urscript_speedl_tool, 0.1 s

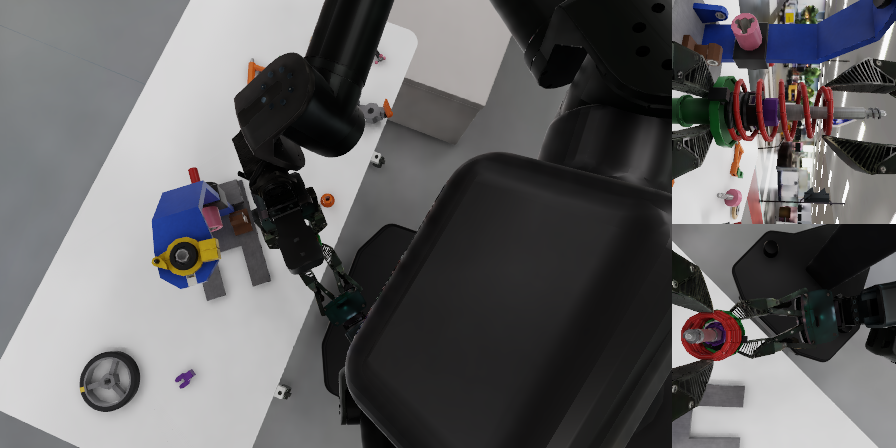R -65 731 107, 9 97 -23, -92 -1 -38, 45. L -59 846 102, -55 -1 84, 84 -2 55, 26. Camera 958, 0 98 18, 100 0 0

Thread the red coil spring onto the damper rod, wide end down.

speedl(in_tool([-0.009, 0.009, 0.022, 0.00, 0.00, 0.00]), a=5) # right
rq_move(255) # right
speedl(in_tool([0.000, 0.000, 0.000, 0.00, 0.00, 0.00]), a=5) # left
rq_move(255) # left
